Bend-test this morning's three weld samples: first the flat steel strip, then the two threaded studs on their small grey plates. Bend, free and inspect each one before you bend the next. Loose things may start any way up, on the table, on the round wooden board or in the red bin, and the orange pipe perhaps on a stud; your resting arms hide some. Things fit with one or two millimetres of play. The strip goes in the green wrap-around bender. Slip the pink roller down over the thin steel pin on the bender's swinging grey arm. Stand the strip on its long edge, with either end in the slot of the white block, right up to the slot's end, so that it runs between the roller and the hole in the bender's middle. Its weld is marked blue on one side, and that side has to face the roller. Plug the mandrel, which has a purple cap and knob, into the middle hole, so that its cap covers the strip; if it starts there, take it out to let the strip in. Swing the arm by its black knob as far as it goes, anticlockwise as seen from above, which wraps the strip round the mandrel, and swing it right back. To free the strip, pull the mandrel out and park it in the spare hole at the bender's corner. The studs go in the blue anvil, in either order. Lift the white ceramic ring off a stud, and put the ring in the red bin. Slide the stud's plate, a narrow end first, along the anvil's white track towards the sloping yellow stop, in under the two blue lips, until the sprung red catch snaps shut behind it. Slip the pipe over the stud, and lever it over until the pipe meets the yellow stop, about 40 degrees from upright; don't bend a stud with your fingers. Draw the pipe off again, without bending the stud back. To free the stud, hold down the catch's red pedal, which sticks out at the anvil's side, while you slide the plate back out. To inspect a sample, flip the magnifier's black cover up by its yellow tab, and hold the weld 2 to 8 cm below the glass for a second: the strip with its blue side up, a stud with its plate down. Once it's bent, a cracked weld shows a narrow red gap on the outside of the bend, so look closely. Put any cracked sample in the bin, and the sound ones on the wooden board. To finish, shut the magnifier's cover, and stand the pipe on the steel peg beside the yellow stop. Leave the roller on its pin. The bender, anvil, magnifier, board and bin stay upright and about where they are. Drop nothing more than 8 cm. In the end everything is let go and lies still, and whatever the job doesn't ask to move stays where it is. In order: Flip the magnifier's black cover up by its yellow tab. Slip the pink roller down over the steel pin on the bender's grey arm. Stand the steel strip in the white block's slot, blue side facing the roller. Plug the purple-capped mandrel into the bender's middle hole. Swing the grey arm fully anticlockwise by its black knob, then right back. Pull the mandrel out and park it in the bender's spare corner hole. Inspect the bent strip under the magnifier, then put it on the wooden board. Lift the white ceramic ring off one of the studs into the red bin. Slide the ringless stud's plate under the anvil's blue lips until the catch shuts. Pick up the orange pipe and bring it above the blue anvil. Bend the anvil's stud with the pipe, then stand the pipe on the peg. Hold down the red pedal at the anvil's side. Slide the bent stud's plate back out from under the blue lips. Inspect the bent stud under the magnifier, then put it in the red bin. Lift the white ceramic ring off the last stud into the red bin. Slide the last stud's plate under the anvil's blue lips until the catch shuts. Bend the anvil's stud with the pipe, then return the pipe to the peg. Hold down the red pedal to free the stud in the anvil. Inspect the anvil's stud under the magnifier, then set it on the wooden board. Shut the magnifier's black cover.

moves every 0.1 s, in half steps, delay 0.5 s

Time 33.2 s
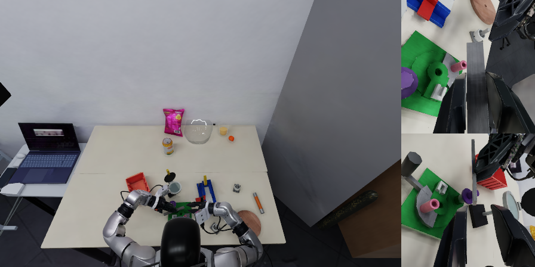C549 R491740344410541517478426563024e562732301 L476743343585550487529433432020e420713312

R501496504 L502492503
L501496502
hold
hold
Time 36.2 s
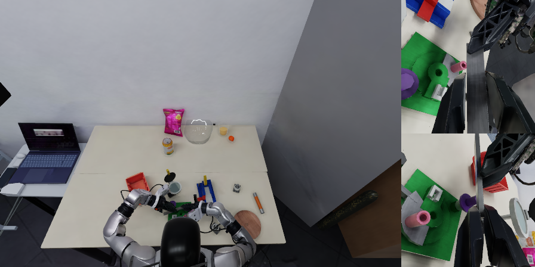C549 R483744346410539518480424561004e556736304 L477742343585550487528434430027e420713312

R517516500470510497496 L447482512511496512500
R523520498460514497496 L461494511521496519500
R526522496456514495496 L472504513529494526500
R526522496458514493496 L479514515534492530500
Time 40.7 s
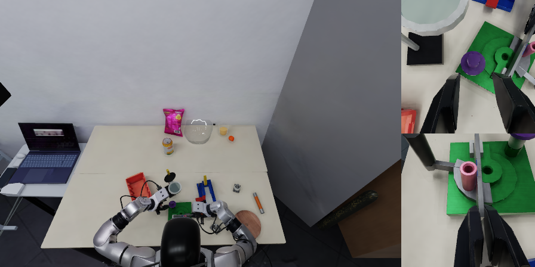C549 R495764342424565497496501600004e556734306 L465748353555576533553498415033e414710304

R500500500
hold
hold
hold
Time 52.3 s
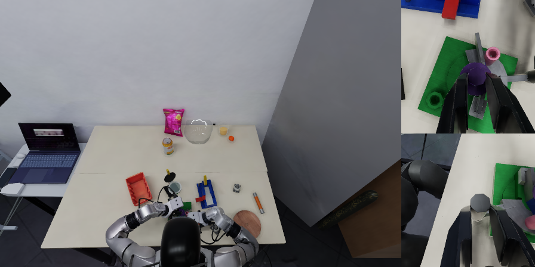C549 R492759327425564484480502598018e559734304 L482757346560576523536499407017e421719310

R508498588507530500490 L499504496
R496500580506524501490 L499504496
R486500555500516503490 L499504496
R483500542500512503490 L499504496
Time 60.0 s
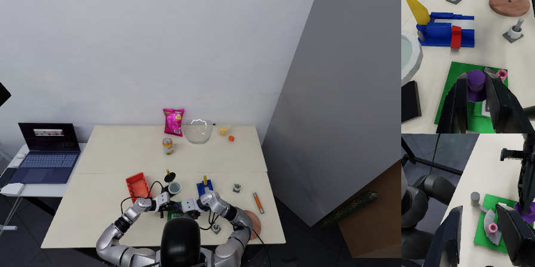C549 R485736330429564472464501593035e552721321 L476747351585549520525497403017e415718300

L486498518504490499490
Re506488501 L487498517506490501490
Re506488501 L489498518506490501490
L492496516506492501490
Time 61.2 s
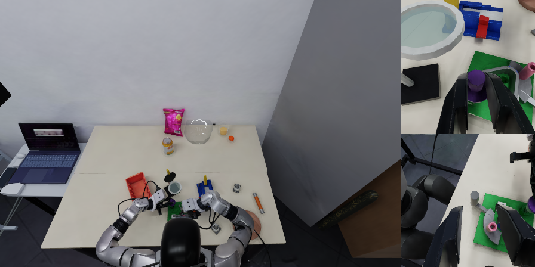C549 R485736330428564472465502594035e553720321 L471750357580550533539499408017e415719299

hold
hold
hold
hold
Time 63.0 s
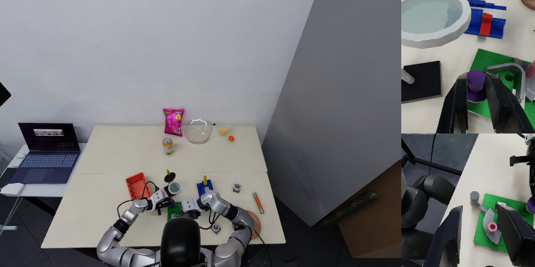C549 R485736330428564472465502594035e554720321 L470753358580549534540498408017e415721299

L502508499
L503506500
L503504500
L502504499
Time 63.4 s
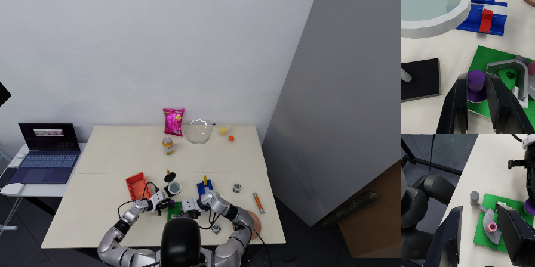C549 R485736330428564472465502594035e554720321 L470755358580549534540498408017e416722299

hold
hold
hold
R512490503 L500502500500500500514
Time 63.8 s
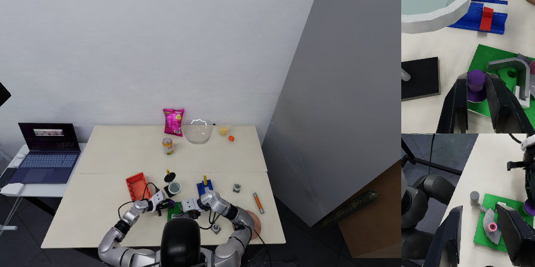C549 R485736330428564472465502594035e554719321 L470755358581548534540499408017e416723299

R523480508 L500502500500500500514
R535464514 L499502498500500500511
R541456515
R530470510 L481486491
R512484503e514478495 L463474483
R500494500e509482499 L468454476498510504500
L487436475495518506500
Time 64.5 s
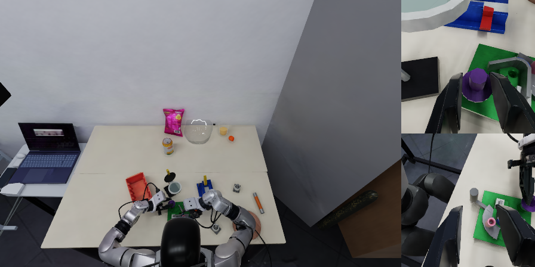C549 R488734331429565473466502594035e555718321 L470756358580549534540499408029e416723298

R498502497 L514440468491526514492
L531454458489528518492
L545482453488528524495
L542508452486524525500
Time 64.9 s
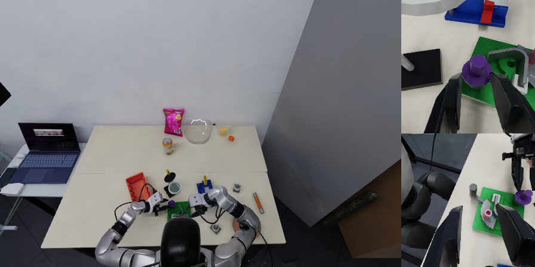C549 R493729333429565473466501594035e558714320 L464754355579551533539500408029e414719297

L532518462491516521500
Re506486498 L518528474494512519500
Re506486498 L511530485496508515500
L509528491499506513500
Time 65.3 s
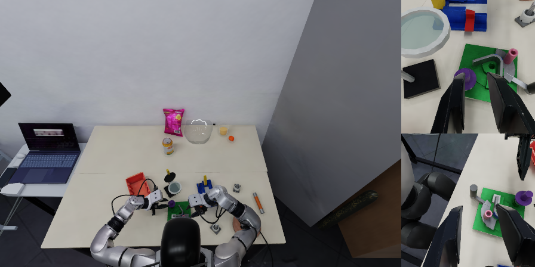C549 R492729333428564472465501594035e559713320 L468744350577561519523501403022e413712299

L505524494500504510500
L504520495501504509500
L503518498500504507500
L505516496500504507500
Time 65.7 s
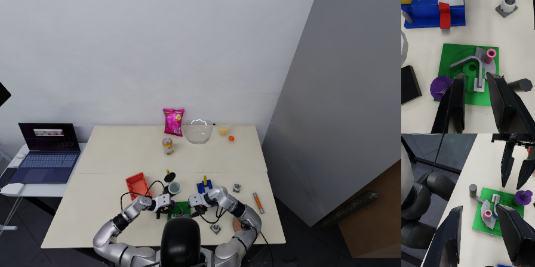C549 R493729333428564473466502594035e559712320 L474747345571570509514498401022e414711303

L505516496500504507500
L502514496500504507500
L502508499
hold
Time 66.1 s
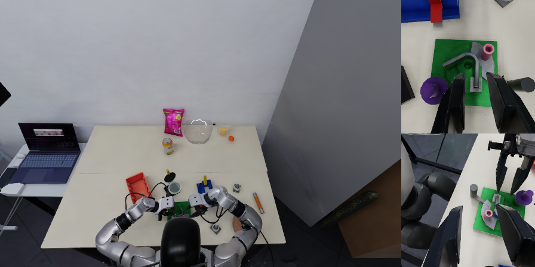C549 R492729333428564472465502594035e560712319 L474751343568573507511498401022e415713304

hold
hold
hold
L510520503
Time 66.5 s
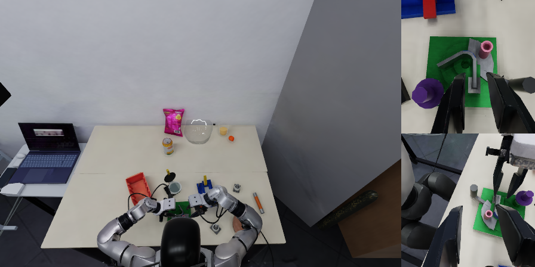C549 R492729333428564472465502594035e560711319 L475753343565576505509499400022e416714306

L518540501500498503500
L518548504
L512546503
L507538502
L507530502
L503518500
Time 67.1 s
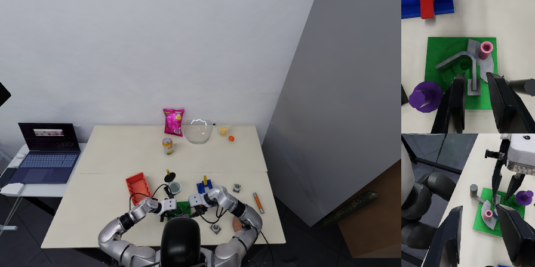C549 R492729333428564472465502594035e560711319 L477755343565576505508499400022e417715306

L500510500
L499504498500500500478
L500502500500500500478
L500502500500500500491
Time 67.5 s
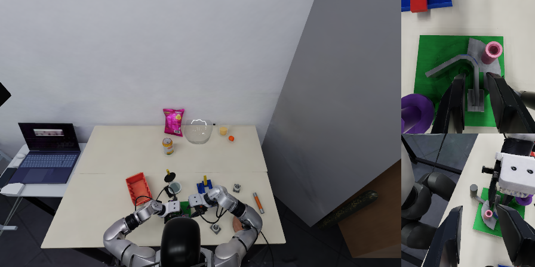C549 R492729333428564472465502594035e560711319 L479762343564577505509499400022e419719308

Re503490500
Re503490500
hold
L500482500
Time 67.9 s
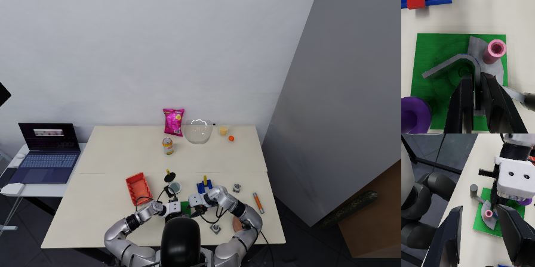C549 R492729333428564472465502594035e560711319 L480764343564577505509499400005e420720308

L499462498
L500444497
L502436499
R505482506504506512500 L508440497494498485496
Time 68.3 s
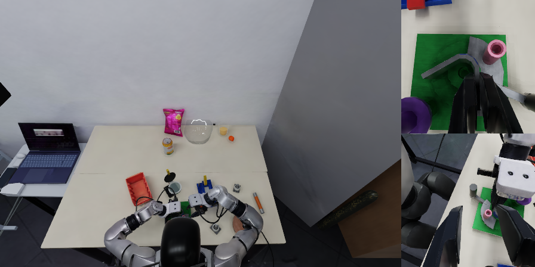C549 R493729333429564472465501594035e560710319 L480764343564577505509499400005e420720308

R509462513509512526500 L509446496487494472496
R514456519513516535490 L512450499484492462496
R514458519517516537490 L516450501485490459496
R515472521517518537494 L520448503487490458496
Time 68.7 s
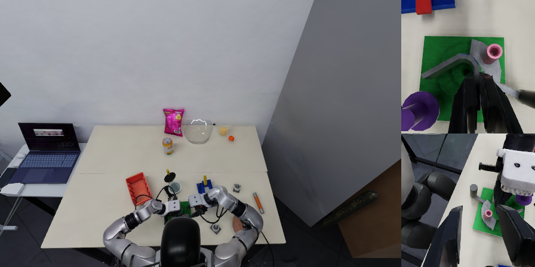C549 R492729333428564472465501594035e560710319 L479758344563578506510500401005e419718308

R517480520517518537500 L521448502487490458496
R518490521517516537500 L526448501487490458496
R520494520520516537500 L527448500485492456496
R521504525519518536500 L528450502487490458496
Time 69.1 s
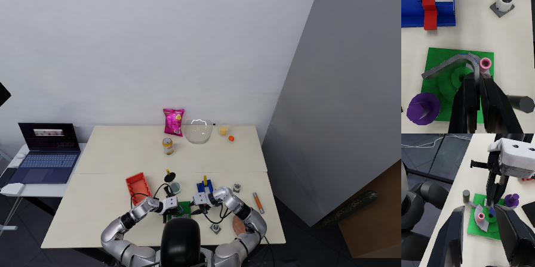C549 R494725335418554481473494596028e564713314 L480751343573568504514491401005e418717307

R519512523520520535500 L528450502487490458496
R518516524520518535500 L530448500487490458496
R518520521519518533500 L528450502485490456496
R515522521518518534500 L528450502485490456496
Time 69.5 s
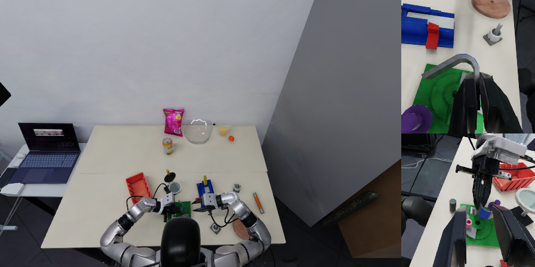C549 R497724339407535494487484598025e567720305 L483745343586550504517478404005e417720304

R514524519516518533500 L527450503487490458496
R508516511511512519500 L518462501493494470496
R505514506511510515500 L516464501493494473496e514526492
R501512504510508517500 L514466499493494473496
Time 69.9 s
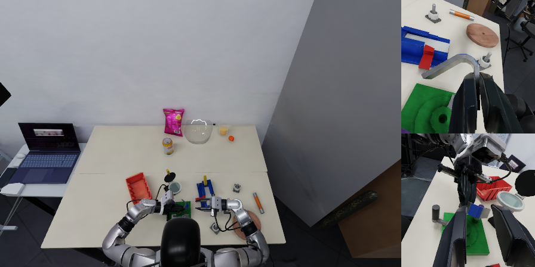C549 R501727343401510509506473596025e565730296 L489738343596527507517463409005e419725302

R500512507508510521500 L515466497490496473496
R500510503505506511500 L509474496494498482496
R497508500504504509500 L511472495497500482496
R494506499505504511500 L511472495496498481496
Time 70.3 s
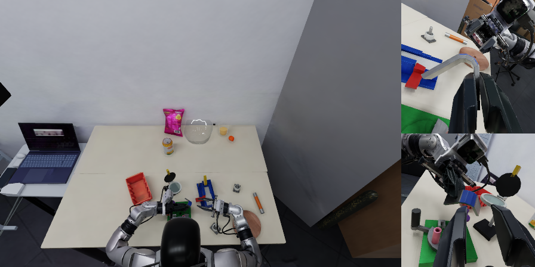C549 R503730347402493519520468593025e559738293 L492733344599510512515455412005e421730301

R493504500506506515500 L514468495495498476496
R493506500505506514500 L511470495495498476496
R493504500505504511500 L511472495496500481496
R495504496504502505500 L506478495498500487496
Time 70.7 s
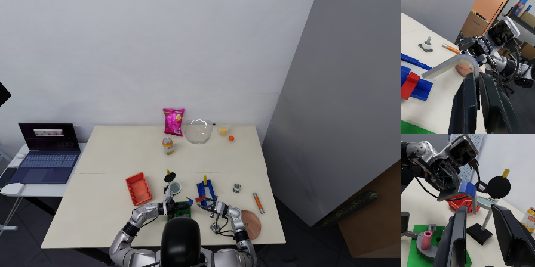C549 R503731349404483524529467590025e556741292 L494731344599501515513449415005e423733299

R494502495 L505480494501502492496
R492500493 L502482493501502494496
R492500493 L502484493501504494496
R492500493 L504486492500504493496
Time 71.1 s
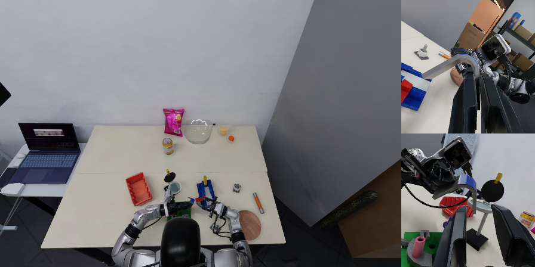C549 R503732350408473528536468587025e552743292 L496729344598491518511445417005e425735298

R494500492 L504488492501504494496
R495500494 L502488493
R498500497 L501492494
L500494497
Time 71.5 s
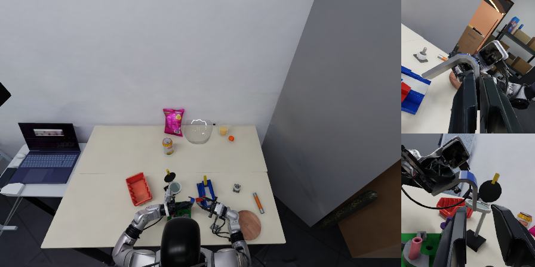C549 R503732350409472529537467587025e551744292 L496728345598490519511444418005e425736298

hold
hold
hold
hold
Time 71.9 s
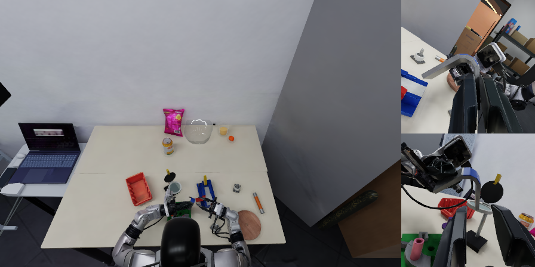C549 R502732350408472528537467587025e551744291 L496727344598488518508444417005e425736298

R488494504
R478490507502502499500
R473488507
R476488508
R480490507
R482492506
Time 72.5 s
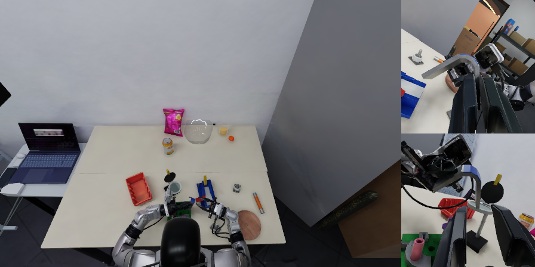C549 R502732350408472528537467587025e551744292 L496726344598488517508444417005e425736298

R482492506
R482492506
R482492506
R486494505
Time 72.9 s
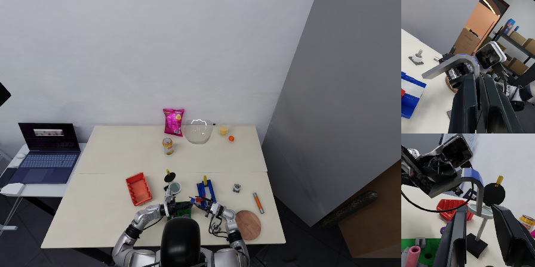C549 R498730351408472528537466586025e550744293 L496726344598488517508444417005e425736298

R492496503502500499475
R496496501502500499475
R497496500501500502489
R497496500
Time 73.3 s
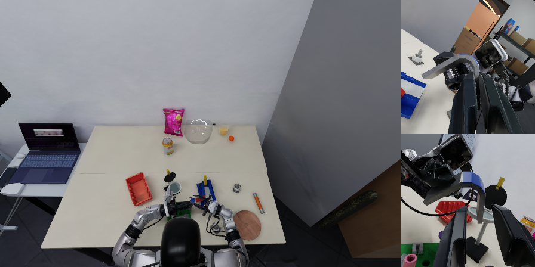C549 R495729352408472529537466587025e549745294 L496726344598488517508444417005e425736298

R497498500
R497498500
hold
hold
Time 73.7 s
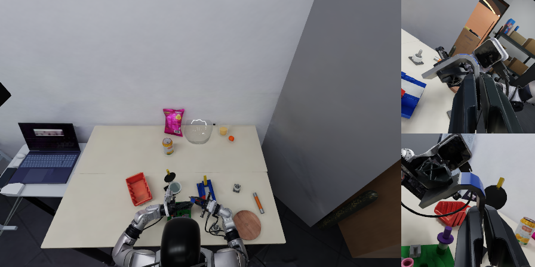C549 R494729352408472529538466586004e548745294 L496726344598488517508444417005e425736298

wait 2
L500502500500500500515
L500502500500500500515
L500502500500500500511
R504498502
R504498502 L479506495
R504500502 L459508491
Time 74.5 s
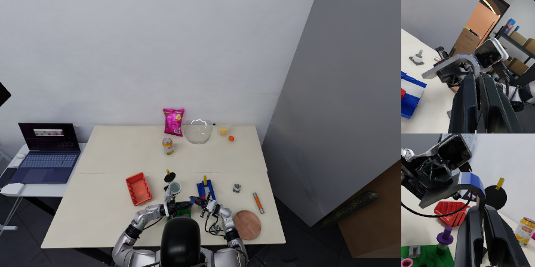C549 R494729352408472528537466586004e548745294 L496726344598487518508445417007e425736298

R523522498490508493496 L441510491
R544542493478516487496 L437506492
R539550499474520482496 L427506492
R523544508480522483496 L420508492
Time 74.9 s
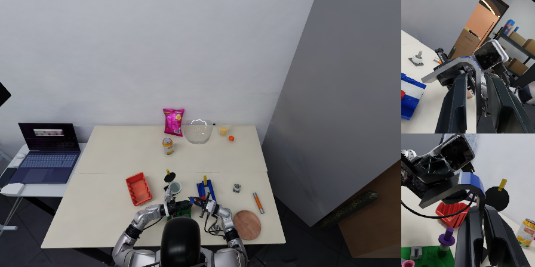C549 R493729352408472528537466587004e548745294 L496726343598487517507445417018e425735298

R511534512487518485496 L434506494
R495542521487520479496 L462502498
R482550533490524473496 L484500502
R462554543493524470496 L492502503
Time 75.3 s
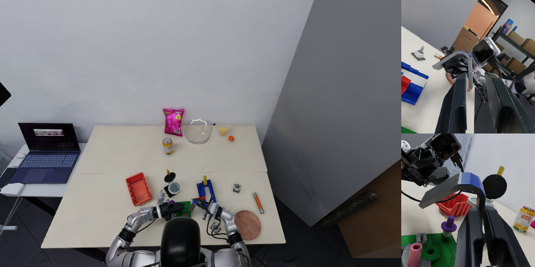C549 R498734351409480535540471587004e551744290 L487727341598487517507444417018e420733293

R450550547499522471496 L492504503
R457540539501518477496 L492504503
R457542539501516477496 L494504502
R451540541503516478496 L497504502
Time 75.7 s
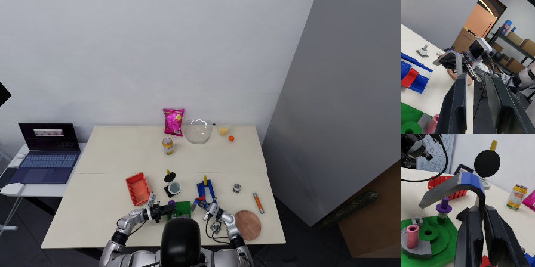C549 R499742355414496550549473583004e552744288 L478728340598486517506445417018e417730289

R446536542505516479496
R463530527503512483496
R469524522502508486496
R471518521505506489496
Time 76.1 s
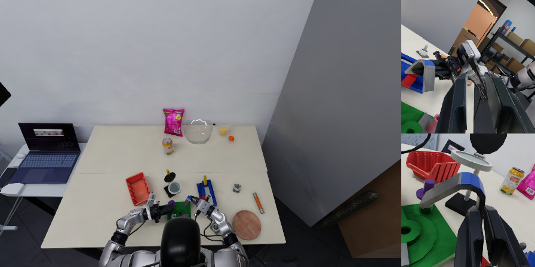C549 R491749363420507560555466576004e547746292 L477728340598486517507445417018e417730288

R468516521503506490496
R472514516503504490496
R477512512502504493496
R480510510504502495496
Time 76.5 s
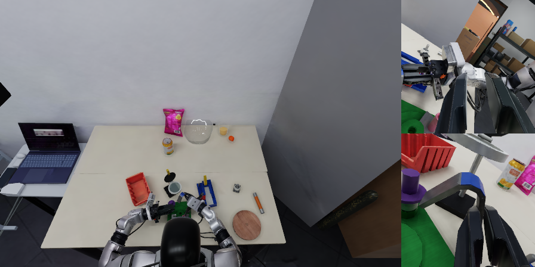C549 R484753369427513567557458571004e541746297 L477728340598487517507444417018e417730288

R481506509504502495496
R481502509504500495496
R480502507504500495496
R483504507
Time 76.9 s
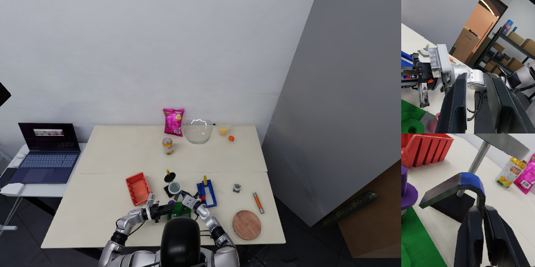C549 R480756373430516569557454568004e538746300 L477728340598487517507444417018e417730288

R485502503
R490498500
R490496497
R490494497
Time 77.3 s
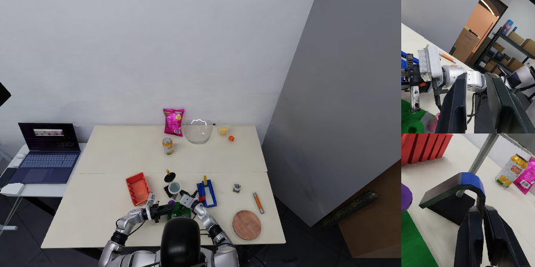C549 R478757375431516571557452567004e536746302 L477728340598487518507444417018e417730288

R490494497
R490494497
R494496499
R494496499
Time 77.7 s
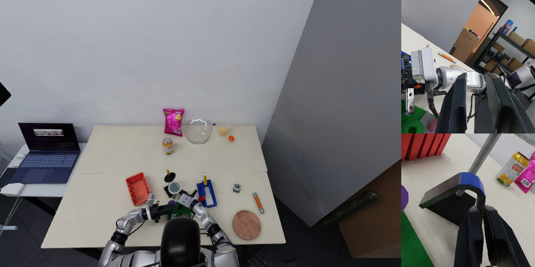C549 R477758376432518571557451566004e535746303 L477728340598487518507444417018e417730288

hold
hold
hold
hold
hold
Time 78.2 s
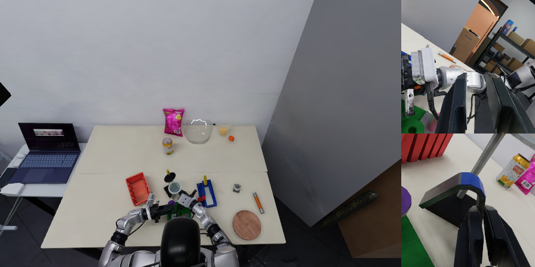C549 R476758375431517571556451566004e535746303 L477728340598487518507444417018e417730288

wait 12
R529496492499494486496
R556490481498486474496
R573482474498480467496
R574480473495480466496
R549486482496486481496
R550488481496488481496
R563490478495486476496
